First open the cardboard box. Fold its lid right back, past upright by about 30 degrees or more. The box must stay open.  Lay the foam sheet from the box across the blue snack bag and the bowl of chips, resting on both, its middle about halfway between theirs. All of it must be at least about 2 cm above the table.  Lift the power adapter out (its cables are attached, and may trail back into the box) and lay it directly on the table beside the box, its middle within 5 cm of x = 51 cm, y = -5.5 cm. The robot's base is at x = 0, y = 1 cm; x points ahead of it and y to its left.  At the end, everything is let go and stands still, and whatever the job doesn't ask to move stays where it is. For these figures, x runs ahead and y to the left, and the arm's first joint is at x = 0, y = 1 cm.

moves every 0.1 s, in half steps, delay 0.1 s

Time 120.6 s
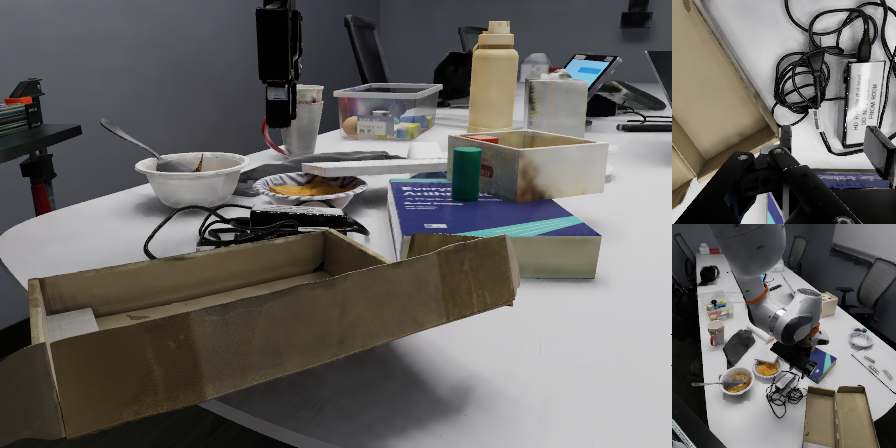C517 R488517391498600501502499600057e411366399

R501486498
R497496500
hold
R502506501
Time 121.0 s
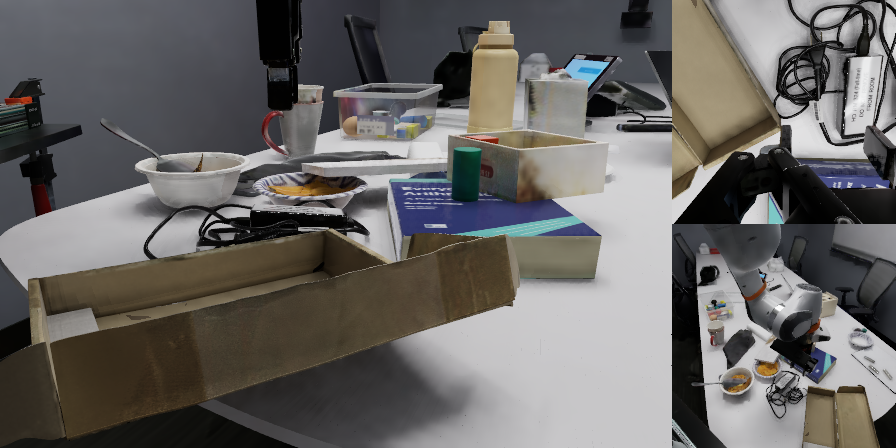C517 R488514390500600500501500600057e408364400

R504506501
R506504499
R506504499
R506504499
R506504499
R506504499
R506504499
R500518487500490500471
R493530474500480500471
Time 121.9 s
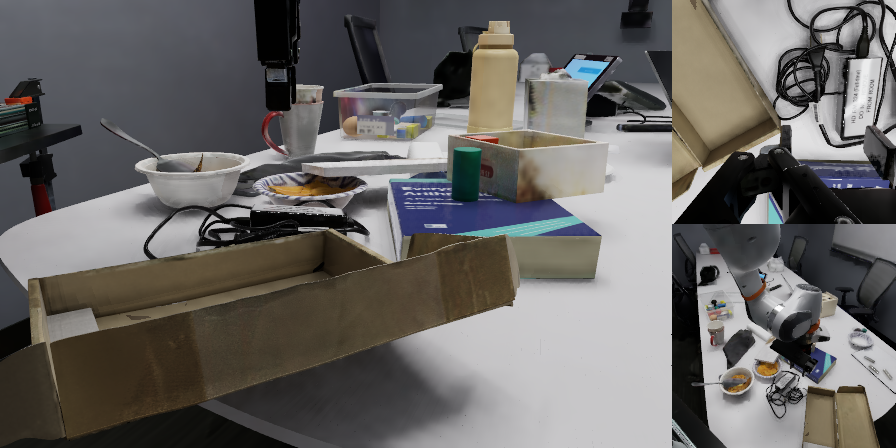C517 R487514390500600500500500600056e409364400

R487548453501468498475
R481560438498460499484
R476568431498454499494
R474572431498450499500
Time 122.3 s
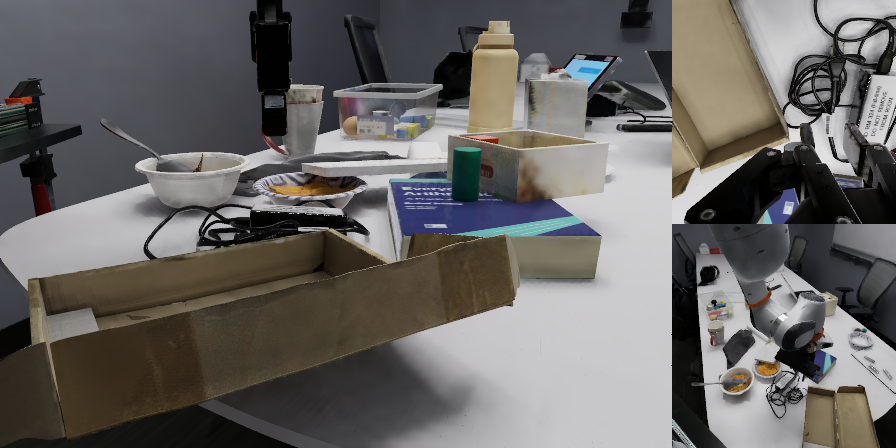C517 R485520384500600501485499599028e411367396

R475570436498450499500
R478568438498450499500
R485568449498460499500
R493566461497470497500
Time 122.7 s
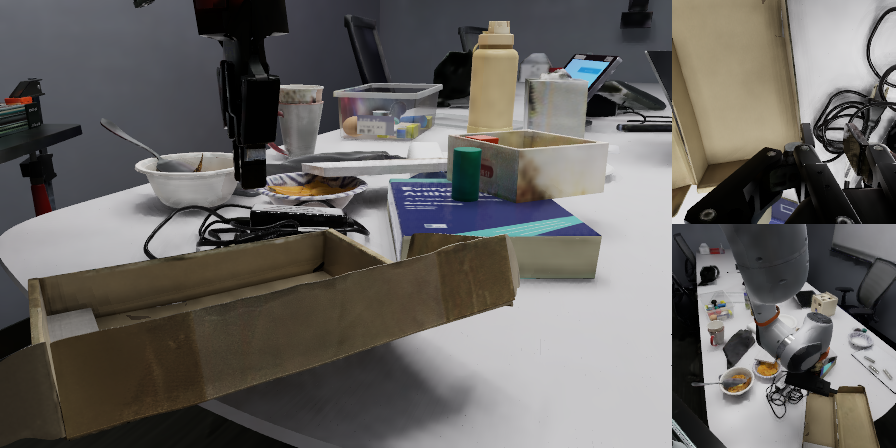C517 R481530375500600501462499593028e416372389

R500550474497480497500
R504546485498488499500
R508540491497492500500
R509538489497494500500
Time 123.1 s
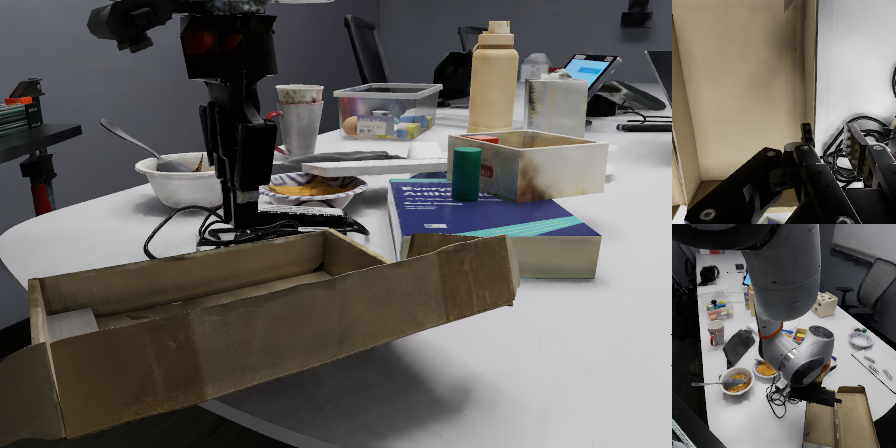C517 R479538372500600502454499589028e420377384

R509534489
R508530491
R506526492
R506524492
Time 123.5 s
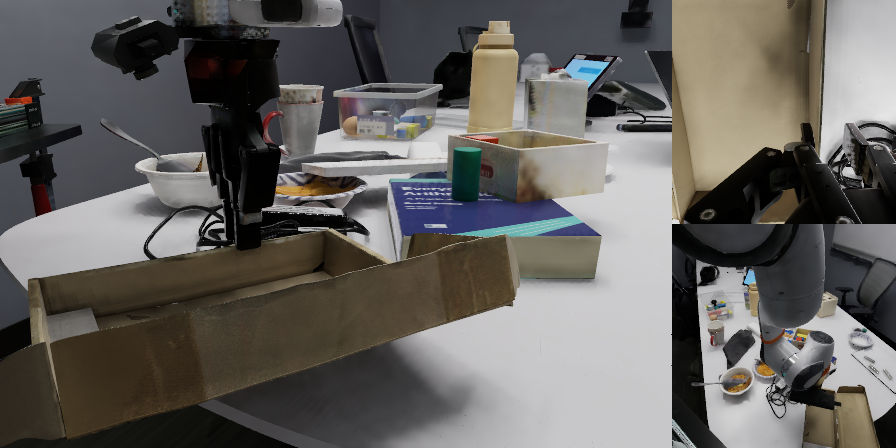C517 R479542372500600502454498589028e422380383

R506524492
R506524492
R506520492
R504514493
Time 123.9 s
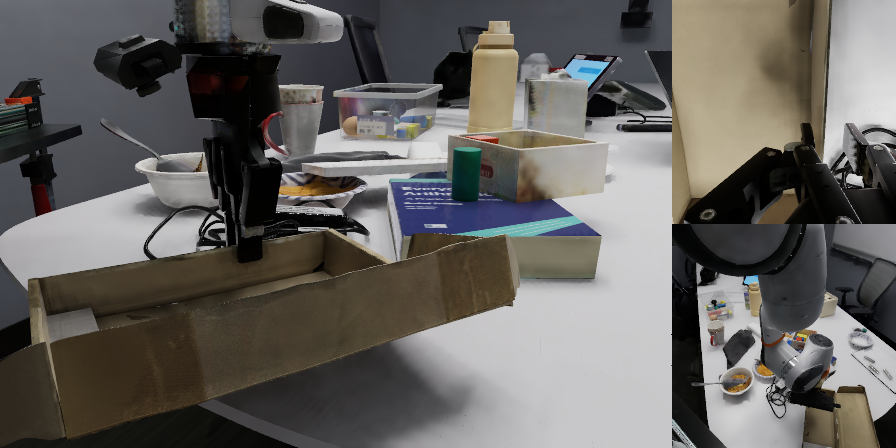C517 R480545372500600502454498589028e424382383

R504510493
R504506493
R504504493
R504504493
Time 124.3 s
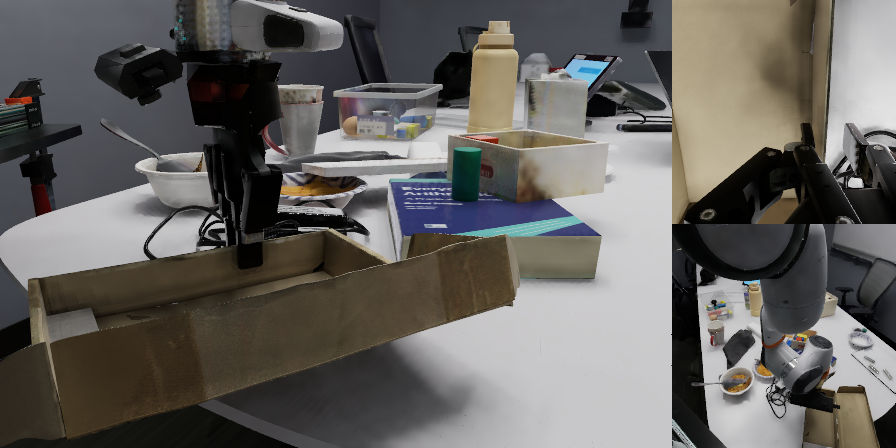C517 R480546372500600502453498588028e425383382

R504504495
R503502497
hold
hold
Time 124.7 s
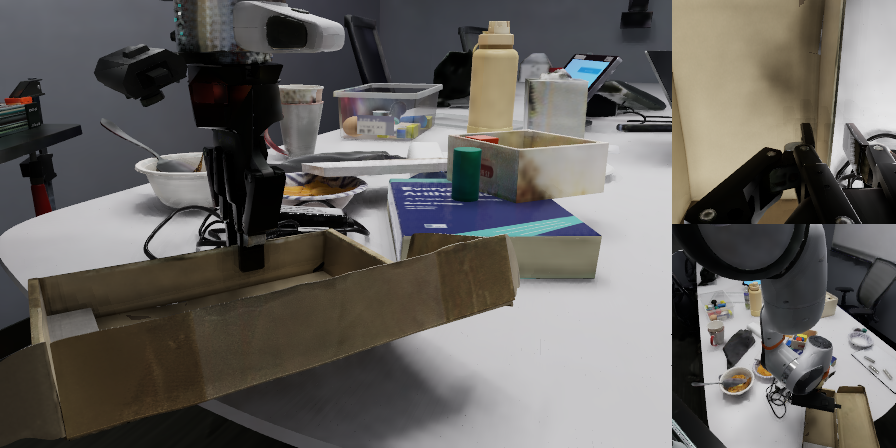C517 R480546371500600500452500587028e425384383

hold
hold
hold
R500500500500502500472
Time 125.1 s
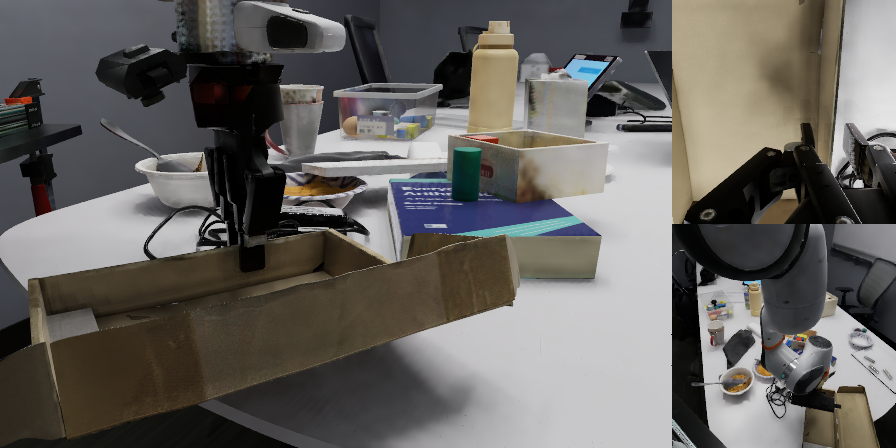C517 R480546371500600500452500588028e425384383

R500500500500500500472
R500500500500500500475
R500500500500500500485
R500500500500500500495
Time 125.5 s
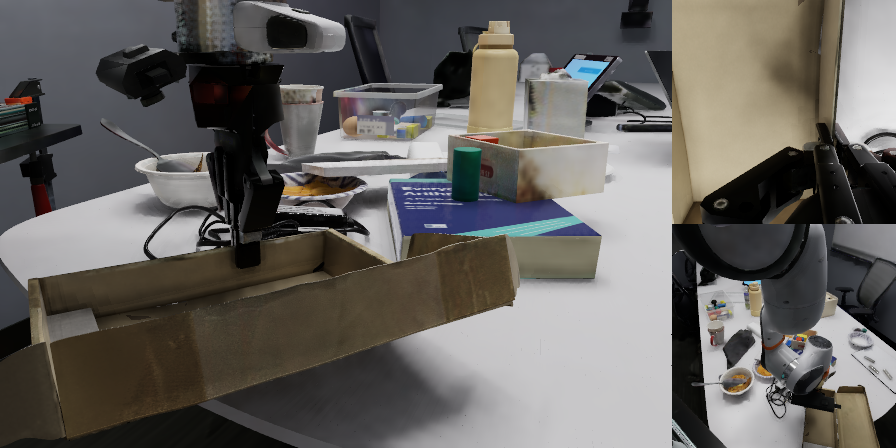C517 R480546371500600500453500588004e425384383

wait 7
R496500502500496500498
R493500502500492500498
R489500504500486500498
R483500504500480500498
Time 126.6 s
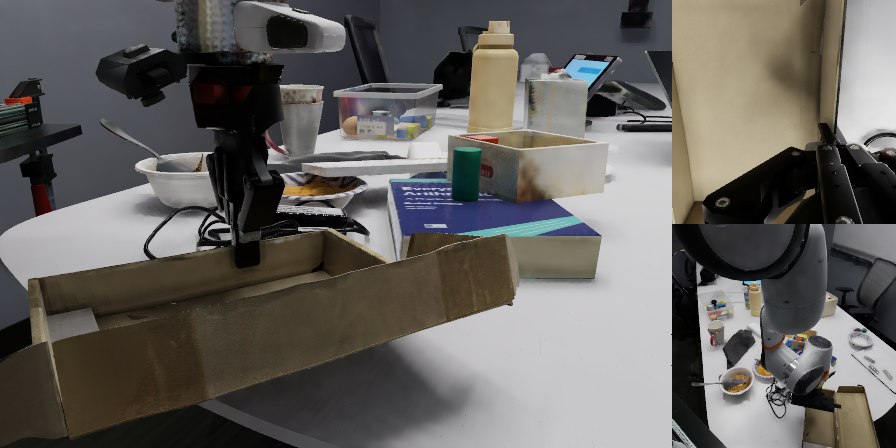C517 R480546371500600500452500588003e425384383

R478500505500476500498
R472500505501474498498
R468500507502474501498
R462500508502474501498
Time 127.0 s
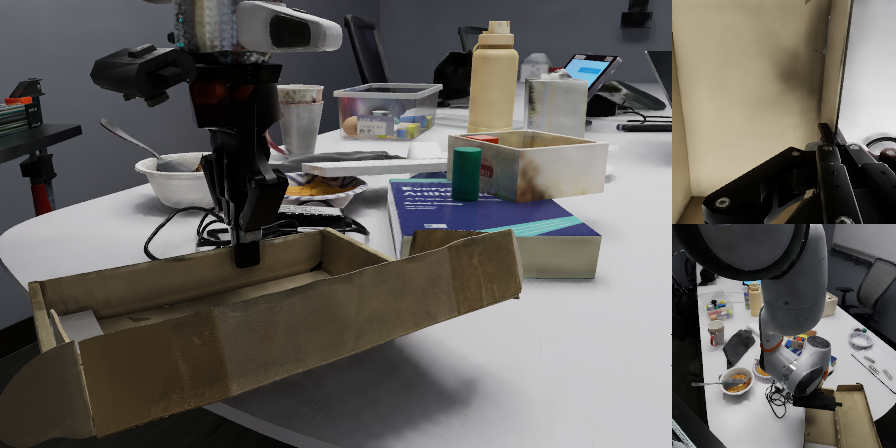C517 R480546371501600499444501583003e425384383

R461500507503476503498
R458500507503478503498
R461500507502484504498
R465500508502488504498
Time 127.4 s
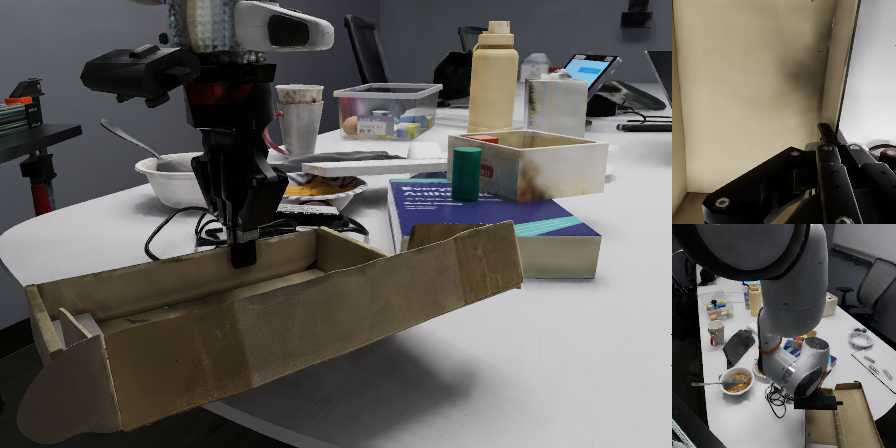C517 R479546371502600499438502578003e425384382

R466500506502490504498
R468500507502492504498
R468500507502492504498
R471500507502494504498
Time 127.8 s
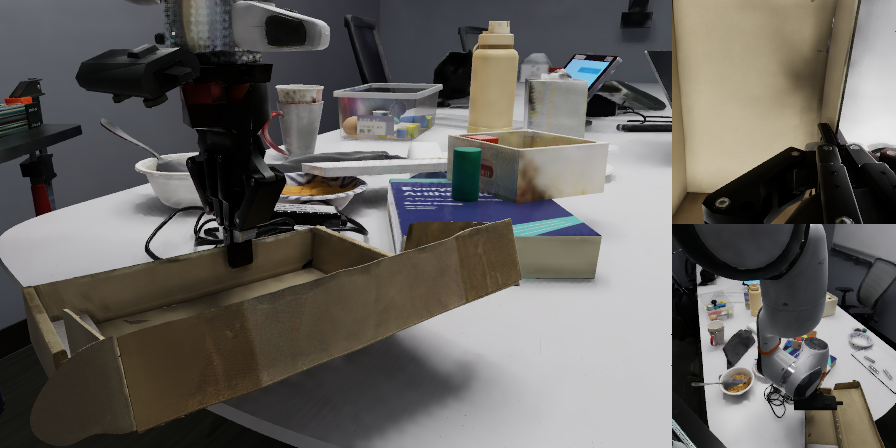C517 R478546371502600499436502576003e425383382

R476500504
R485498503
R492498501
R494498501
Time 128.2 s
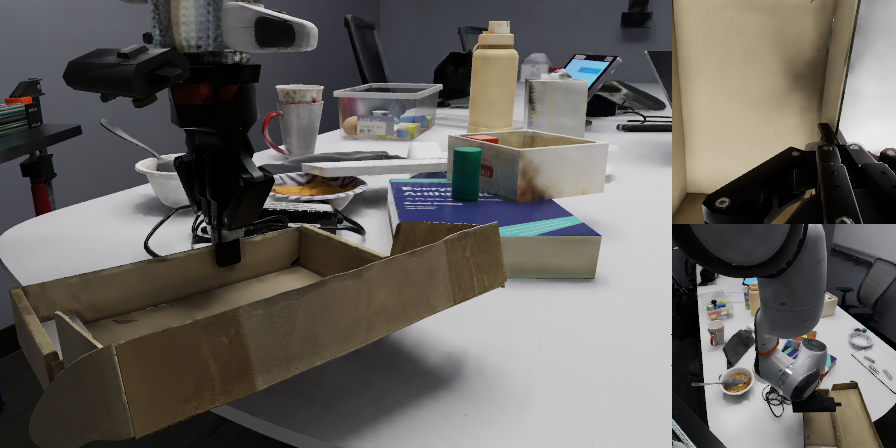C517 R476546372501600500434501575003e424383382

R494498501
R497498500
hold
hold
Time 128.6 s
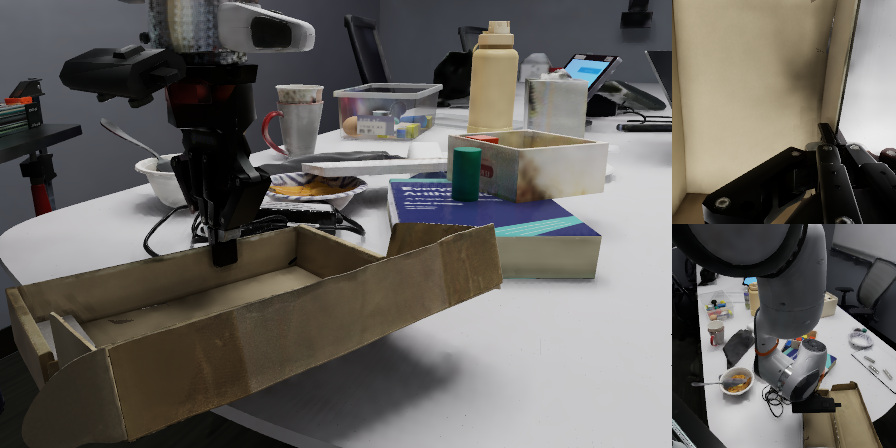C517 R475546372501600500434501575003e424383382

hold
hold
hold
hold
hold
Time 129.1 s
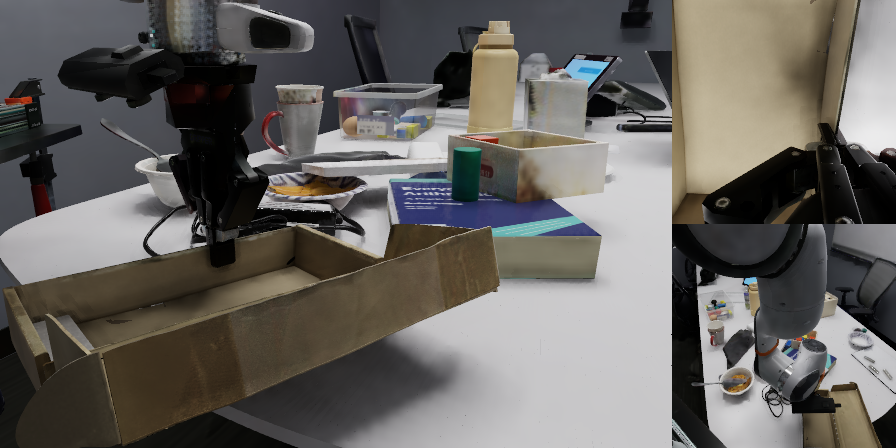C517 R474546372500600500434500575003e424382382

R504498501
R504498501500500500524
R504498501500500500524
R506498499501500498522
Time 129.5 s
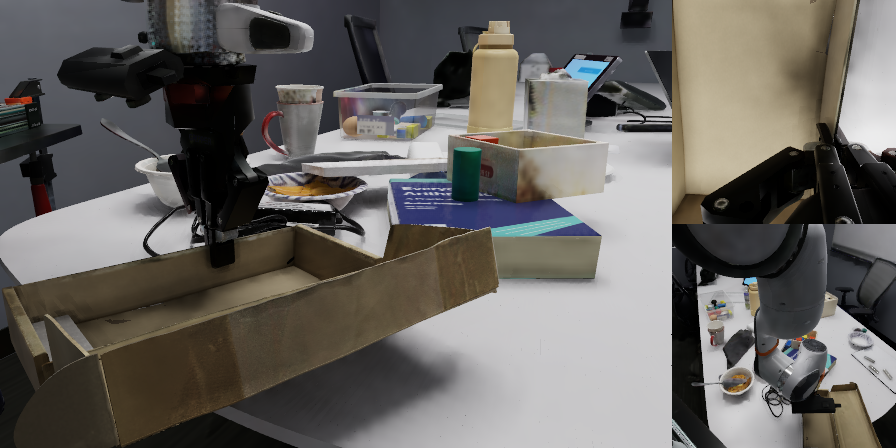C517 R474547372500600500434500575010e424382382

R510498498500500497512
R509498495
R509498495
R509498495
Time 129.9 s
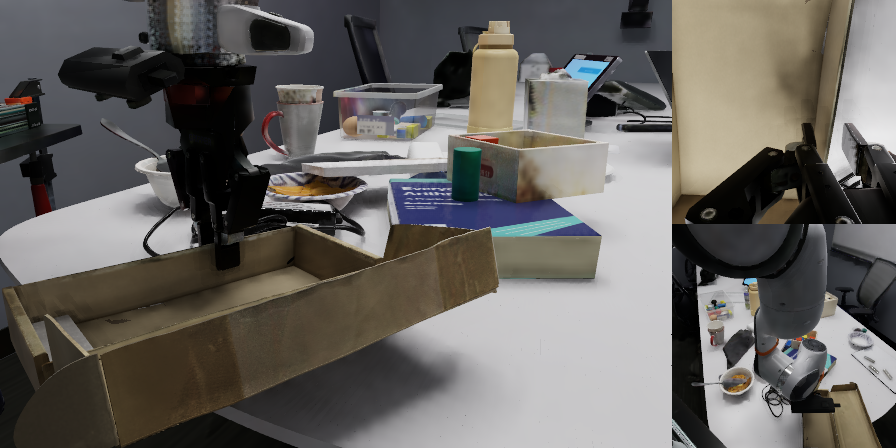C517 R474547372499600500434499575027e424382382

R509498495
R507498495
R505500497
hold
hold
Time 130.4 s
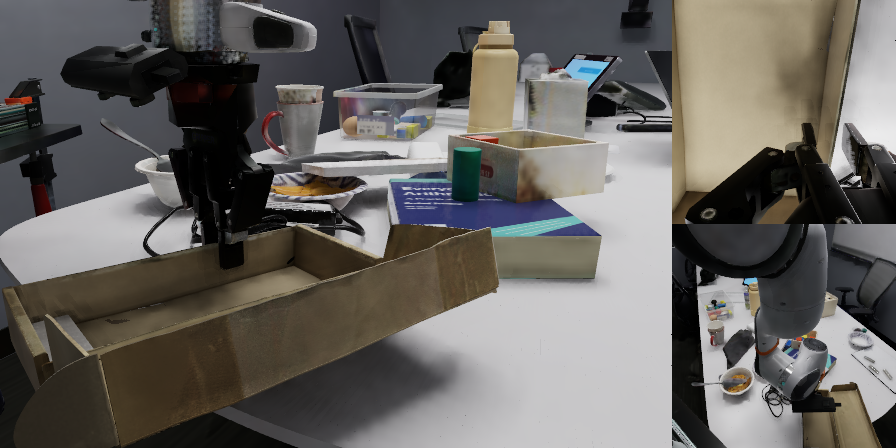C517 R475546372500600500434500575027e424382382

R500480497
R498458499
R496424505
R489396517
